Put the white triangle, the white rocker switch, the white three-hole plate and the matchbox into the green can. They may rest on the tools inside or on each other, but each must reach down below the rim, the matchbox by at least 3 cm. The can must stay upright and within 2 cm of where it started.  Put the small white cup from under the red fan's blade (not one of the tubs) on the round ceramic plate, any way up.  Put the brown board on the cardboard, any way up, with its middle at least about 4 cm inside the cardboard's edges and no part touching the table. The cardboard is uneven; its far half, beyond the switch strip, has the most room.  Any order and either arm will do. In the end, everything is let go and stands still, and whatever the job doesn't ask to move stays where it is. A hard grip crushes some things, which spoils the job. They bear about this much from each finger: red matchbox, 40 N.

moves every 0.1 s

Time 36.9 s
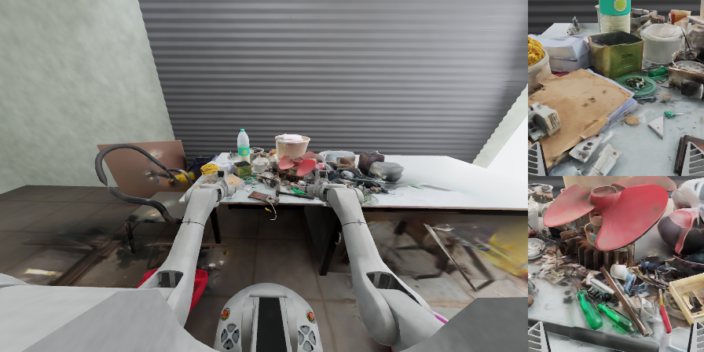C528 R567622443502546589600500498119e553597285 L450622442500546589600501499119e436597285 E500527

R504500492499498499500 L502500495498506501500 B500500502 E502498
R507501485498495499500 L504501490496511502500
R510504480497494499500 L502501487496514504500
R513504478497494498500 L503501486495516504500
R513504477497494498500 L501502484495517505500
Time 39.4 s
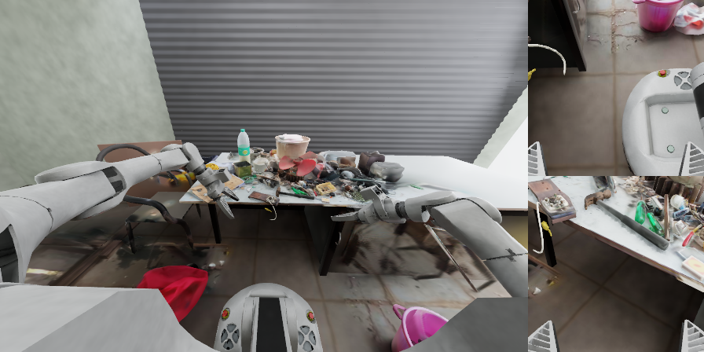C528 R590628389463566565583493555104e608591254 L465630398550587500493504400119e408534317 E500527

R512504477497493499500 L504487493503519506500e523463518
R511504477497493499495 L506487494505519506500
R511504478498493498500 L509488492505519505500
R510505477498492498495 L509494487504520505495e518480510
R510505477497492498500 L508494489504520506495
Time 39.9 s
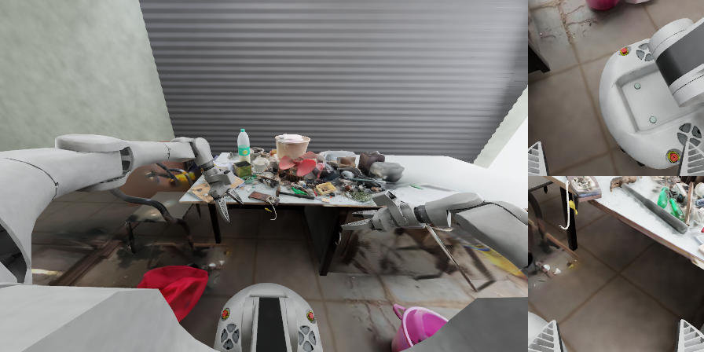C528 R595630377457570557575493566098e614586248 L467628391538592489460506409115e417522323 E500527

R512504478497493498495 L509494491505520505493
R512504478498493498500 L507498487505520505500
R512505477498493498495e516480487 L506501485505520505492
R512505477497492498500e518477488 L507501485505520505495
R512506477497492497495 L507502486506520504492e508483501
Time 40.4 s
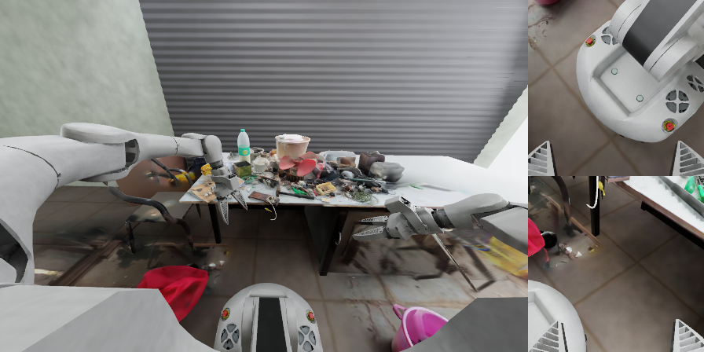C528 R600631366452573548566494575090e621578244 L469630384525596486431508428102e420518324 E500527

R512504478497493498500 L507501486506520504494e509480501
R512505477497493498494e512481492 L509495489506520504490
R513505478498492497495e513477491 L509498488506520504494
R511506477498492498494 L507502486506520503490
R511505477497492498500 L506502486506520503493e505482498
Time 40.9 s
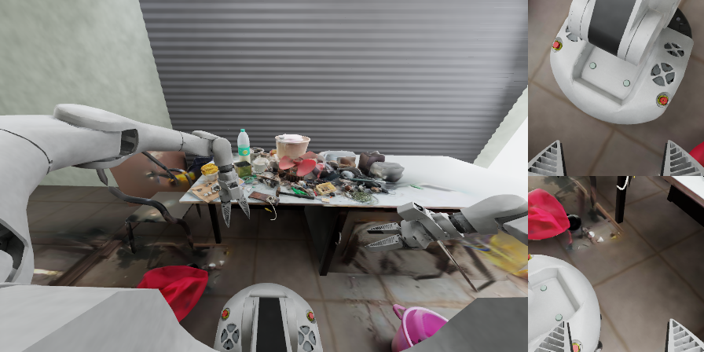C528 R605633354448577538555496584081e625570240 L472631377514598489410508457085e422511324 E500527

R511504478498492498494e509482496 L505502485506519503489e506480498
R513503479498493498495e510479495 L508498489507520503493
R511506476497492498493 L508500487506520503489
R511505476497492498495 L506502485506520503493
R508502487499496499500 L504501490503511502500
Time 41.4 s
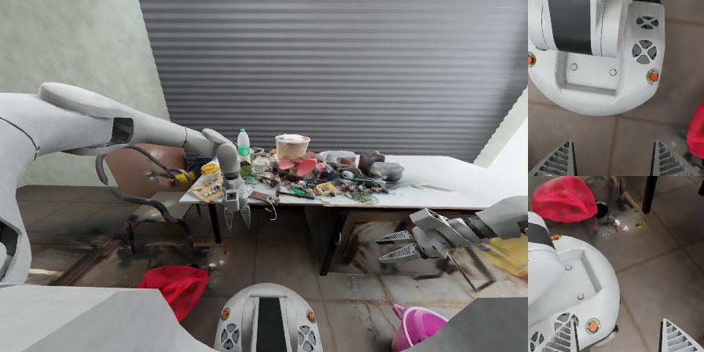C528 R610635343446579528543498590070e628564239 L474632370506600497401506489067e423504322 E500527

R508502490499496499495e505486498 L503501491503509501493e502491498
R508503487499495498495e506483499 L502502492504511502492e501491498
R507503486499495498500 L505499494504511502500
R503502491 L504500497502506501500
R503501494499498500500 L503500497501504500494
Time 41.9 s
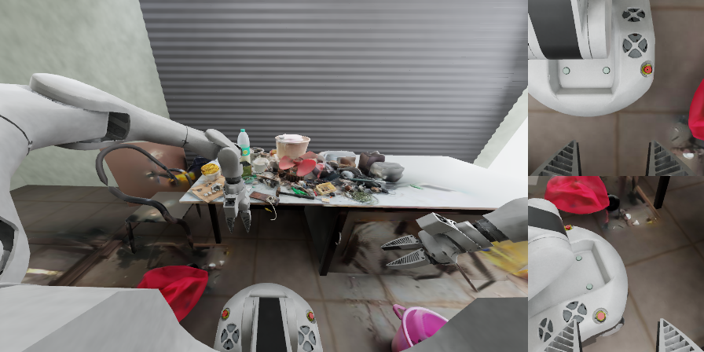C528 R613636338446581523538499593065e629560239 L475633367503600501400503503058e423502321 E500527

R503500494499498500500e503490501 L502500497502505500494
R503501493499497500500e503489500 L502500496502505500500
R503502492499497499500 L502500497501504500500
R502502493 L502500498501504501500
R503501494500498499500 L502500498502505501500
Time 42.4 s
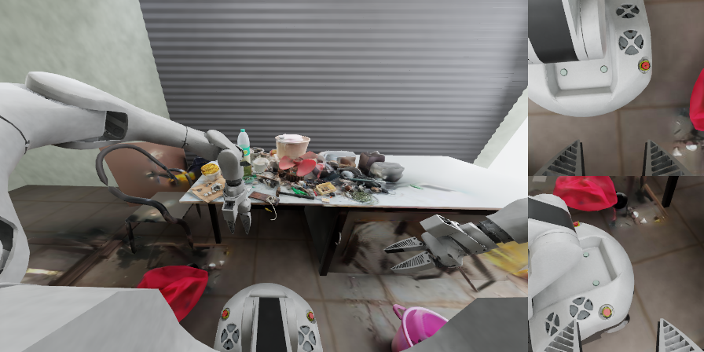C528 R614637335445581520534500594065e630558239 L475634366502600503401502511053e422501321 E500527

R503501494 L503499497502504500500
R503501497e502493501 L502499499
R501501498e502493502 L501499502
L501499502
L501499502
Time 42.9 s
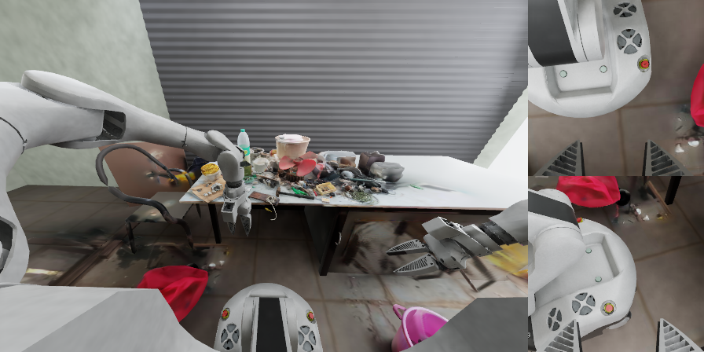C528 R615637333446582519533500594065e631556239 L476634365503600504401502513053e421501321 E500527

R500498501 L501499502
R500498502 L500499502
hold
hold
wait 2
R501501496499498500491 L501500499500502501495
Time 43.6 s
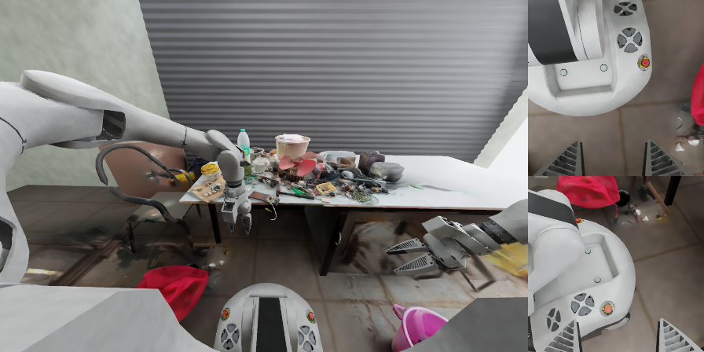C528 R615637333445582519533499594063e631556239 L476634365503600504401502513052e421501321 E500527

R502501494499497500491 L501501498501504501495
R503501493499497500495 L501501496501505501500
R503502493 L502501494500504500500
R503502493499498499500 L501501495500504500500
R502502492 L501501495501504501500
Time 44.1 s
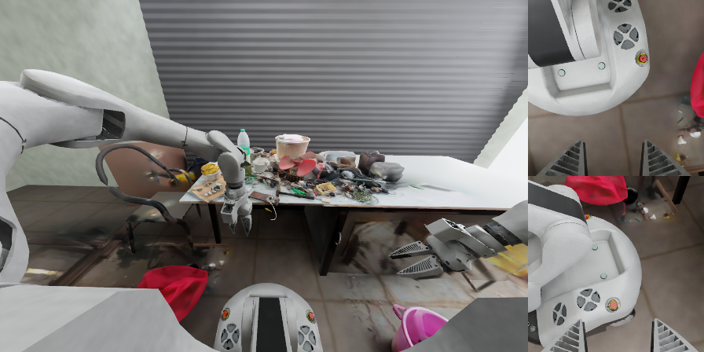C528 R616637330445582517529500596056e631555240 L476634364502600506402501520048e421501321 E500527

R502501494499498500500 L501501495501503501500
R501501496 L500500497
R500502497
R499502497
R499502497 L498501500
R499502497 L498501500
R499501498
R500501498
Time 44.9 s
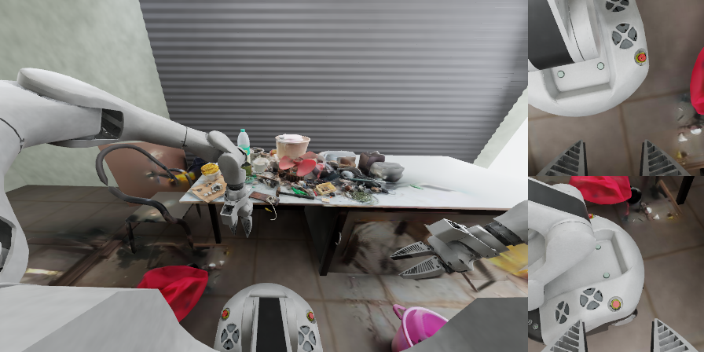C528 R617637330445582515528501596056e631554240 L477634364502600507402500521048e421500321 E500527

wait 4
B505500500
B510501499
B515501499
B519501499
B521502500
B521502500
B522503500
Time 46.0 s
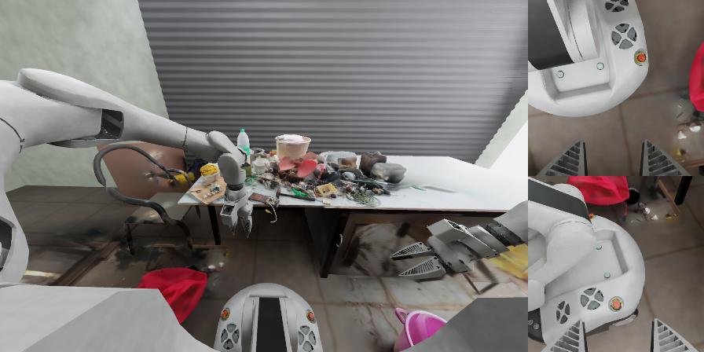C527 R616633329445582515528501596056e631549239 L476630363502600507402500522048e421496320 E500527

B522503500
B522503499
B522503499
B522503499
B522503499
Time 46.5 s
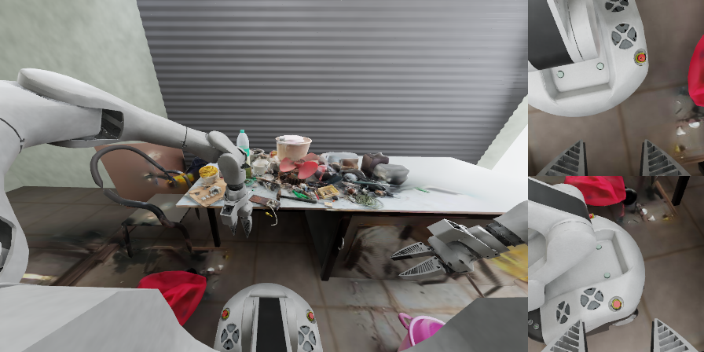C528 R617635327445582515528501596056e631551237 L477631361502600507402500522048e421497318 E500527

B522503499
B522503499
B522503499
B522502499
B522502500
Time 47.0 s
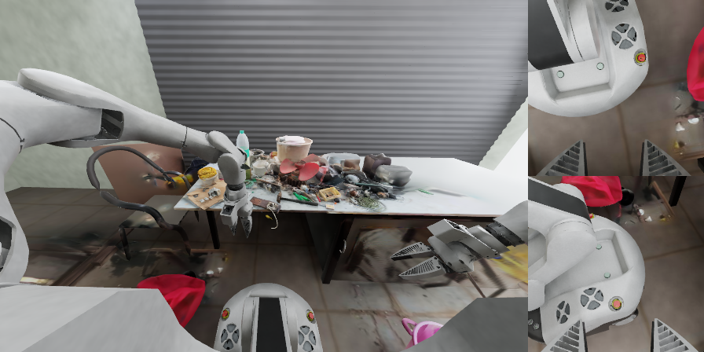C528 R615634328445582515527501596056e630550239 L474631361502600507402500521048e419497318 E500527

B522503500
B522503499
B522503499
B522503499
B522503499
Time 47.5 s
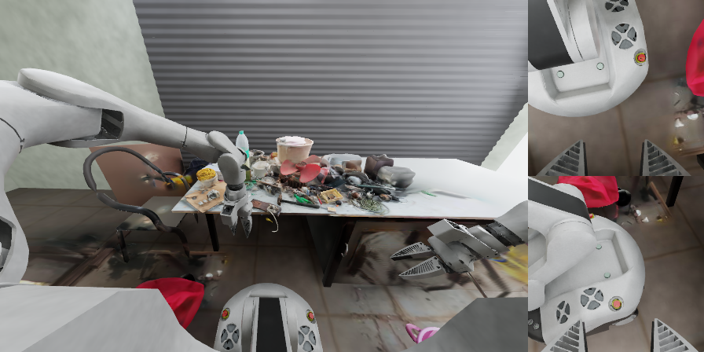C527 R617632328445582515528501596056e632548238 L477629362502600507402500521048e422495319 E500527

B522503499
B522503499
B522503499
B522503500
B522503500
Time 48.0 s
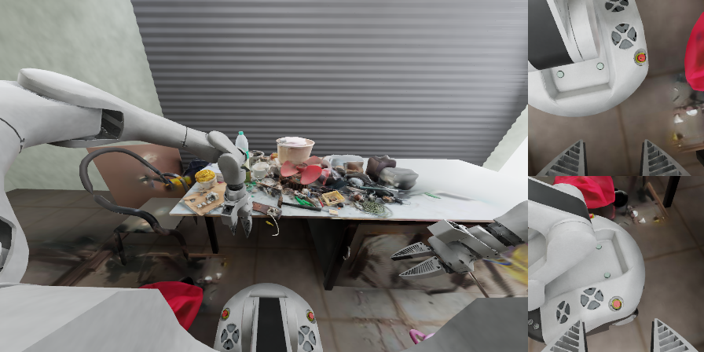C528 R620635323445582516529501596056e633552234 L480632359502600507403500523048e424498317 E500527

B522503499
B522503499
B522503499
B522502499
B522502499
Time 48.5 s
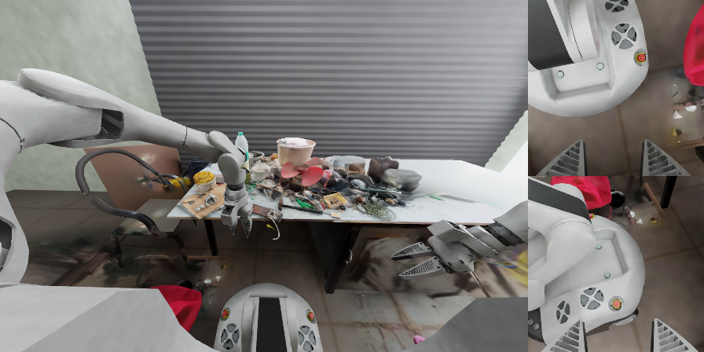C527 R617632330445582515528501596056e631548240 L477629364502600507402500521048e421495321 E500527

B522502499
B522503499
B522503499
B522503499
B522503499
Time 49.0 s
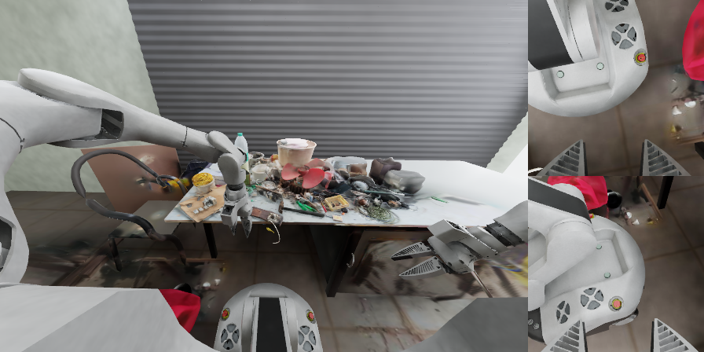C527 R618636329445582516529501596056e631552240 L478633365502600507402500522048e422499322 E500527

B522503499
B522503500
B522503499
B522503499
B522503499
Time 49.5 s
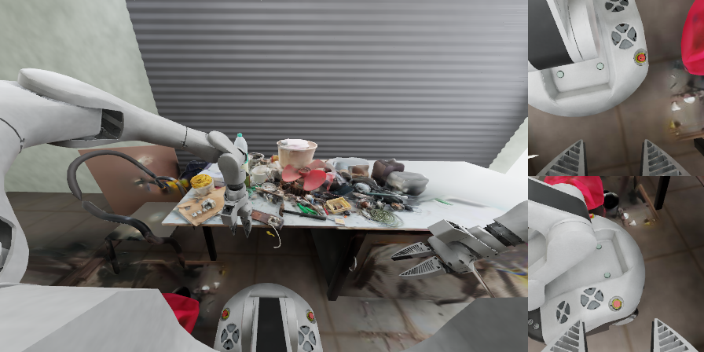C528 R615634327445582515528501596056e629550238 L475631362502600507402500522048e420497320 E500527

B522503499
B522503499
B522503499
B522503499
B522503500
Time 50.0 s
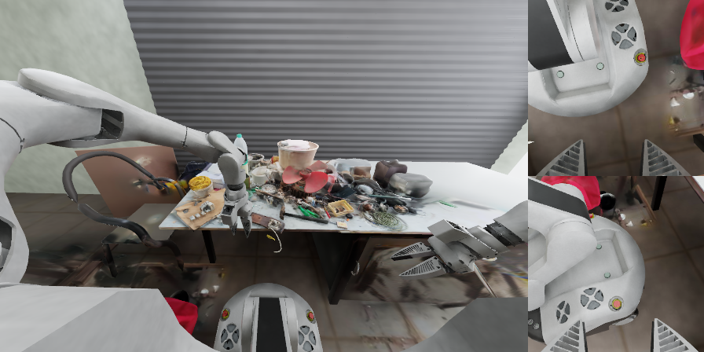C528 R617634330445582515528501596056e631550240 L477630365502600507402500522048e421497322 E500527

B521503500
B521503499
B521503499
B522503499
B522503499
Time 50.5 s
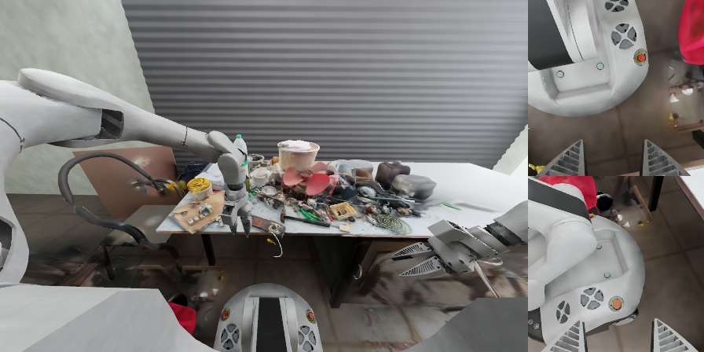C527 R618635329445582515528501596056e633551239 L478632363502600507402500521048e422498320 E500527

B522502499
B522502499
B522502499
B522503499
B522503499
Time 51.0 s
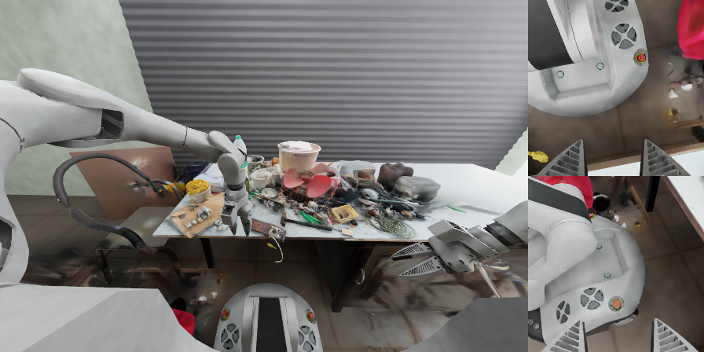C527 R618633329445582515528501596056e632549239 L478630364502600507402500522048e423496321 E500527

B522503499
B522503499
B522503499
B522503500
B522503500
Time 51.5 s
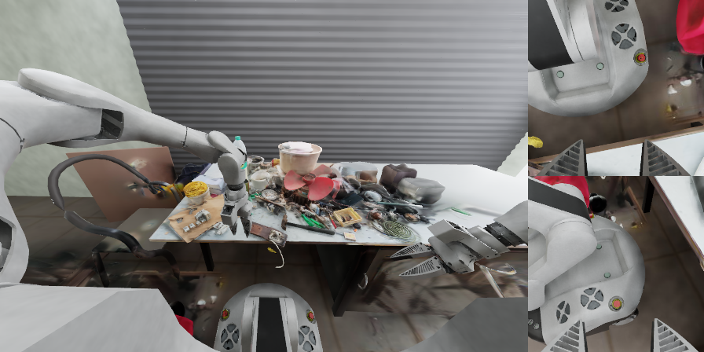C527 R615633329445582515528501596056e630549239 L475630363502600507402500521048e420496320 E500527

B522503499
B522503499
B522503499
B522503499
B522503499
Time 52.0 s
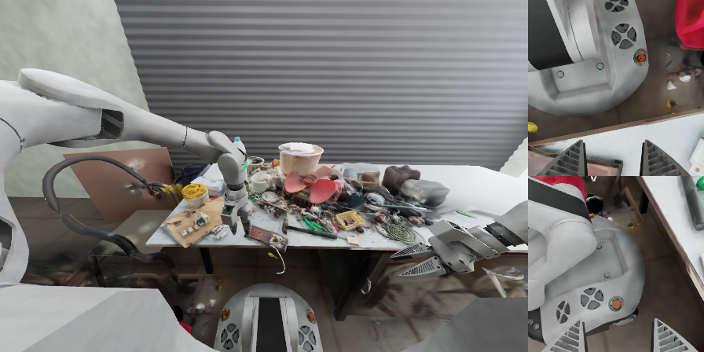C528 R615636326445582516529501596056e629552237 L475632362502600507402500522048e419498319 E500527

B522503499
B522503499
B522503499
B522503499
B522503499
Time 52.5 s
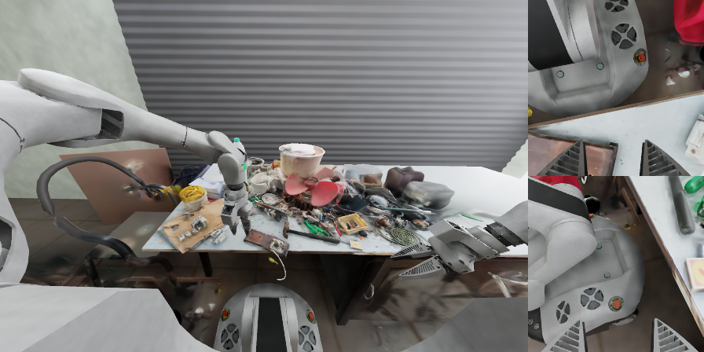C529 R616638324445582516530501595056e629554234 L477634361502600507403500523048e421500319 E500527

B522503499
B522503499
B522503500
B522503500
B522502499
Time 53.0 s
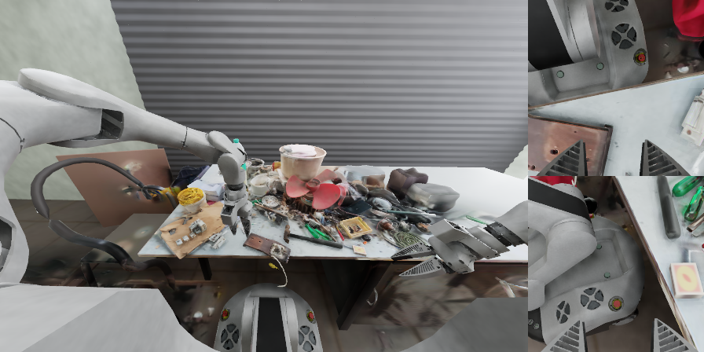C527 R617636333445582515527501596056e632552244 L476633367502600507402500521048e421499323 E500527

B522502499
B522503499
B522503499
B522503499
B522503499
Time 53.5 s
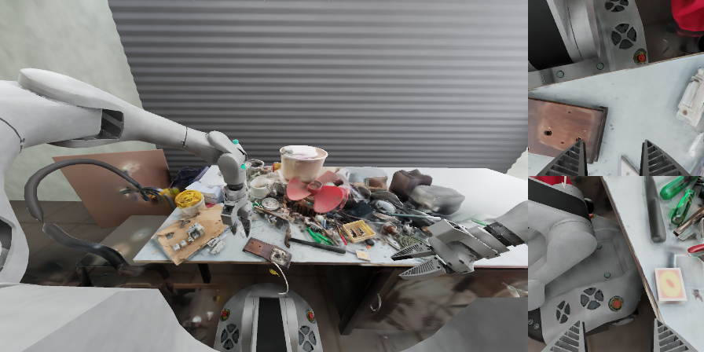C527 R618632331445582515528501596056e633548242 L477628365502600507402500521048e422494322 E500527

B522503499
B522503499
B522503500
B522503499
B522503499
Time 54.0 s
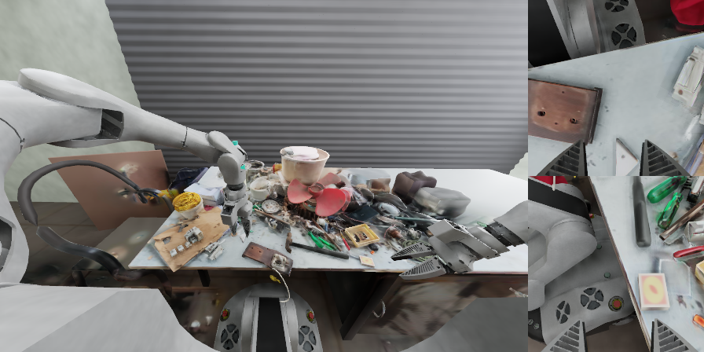C528 R619633329445582515527501596056e634549240 L478629362502600507402500520048e423495318 E500527

B521503499
B521503499
B522503499
B522503499
B522503500
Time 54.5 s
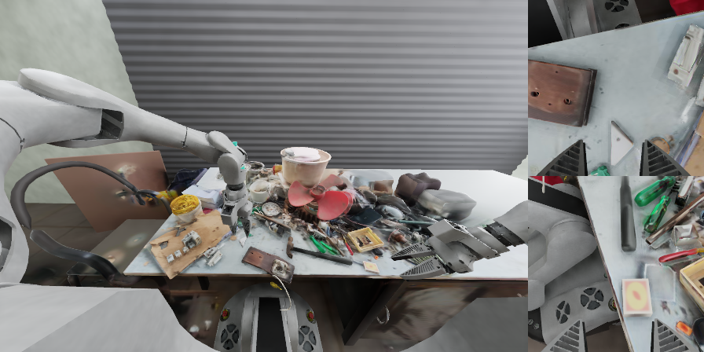C527 R613633328445582516530501595056e626550238 L474630365502600507403500523048e418496323 E500527

B522503500
B522503499
B522502499
B522502499
B522502499
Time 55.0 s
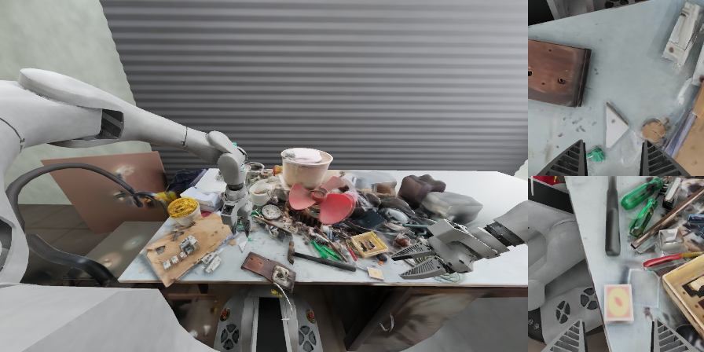C527 R617634329445582515528501596056e631550239 L476631364502600507402500522048e421497321 E500527

B517502499
B512502500
B507502500
hold
hold
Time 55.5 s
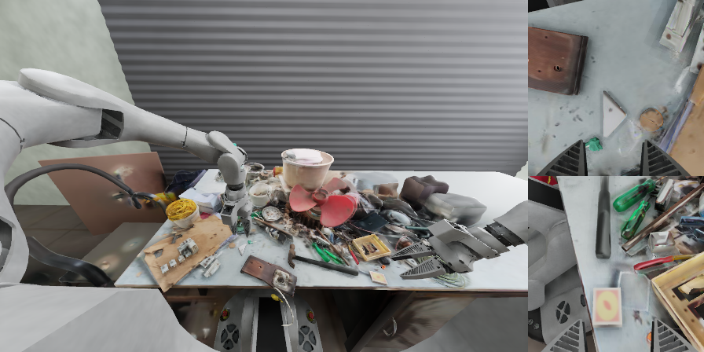C527 R617632328445582515528501596056e632549239 L477629363502600507402500522048e422496320 E500527

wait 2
L499514494
L497527488499499499500
L498522489
L500524496500499499496
L501532501
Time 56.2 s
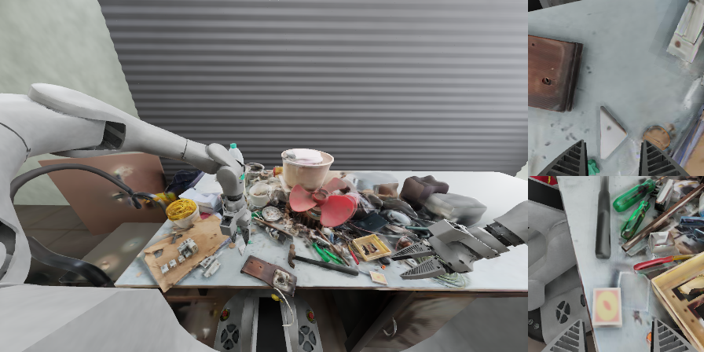C527 R617632328445582515528501596056e632549239 L476640360502600507402501522045e421501321 E500527

L501529499
L501519500
L501513501
L501510501
L501507501
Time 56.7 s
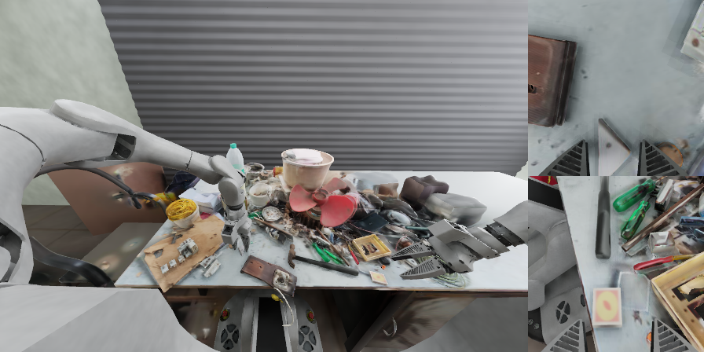C527 R617632328445582515528501596056e632549239 L477648360502600506402501521044e423506323 E500527

L501504502500500500495
L500501502500500500495
L500500501500500500490
L501500500500500500490
L501500500500500500490
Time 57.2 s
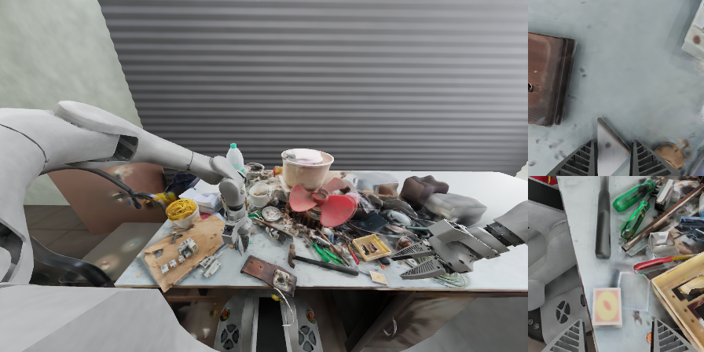C527 R617632328445582515528501596056e632549239 L477649360502600506402501522028e423506324 E500527

L501500500500500500490
L500500500500499500490
L500500500500499500490
L500500500500500500495
L499500500500500500495
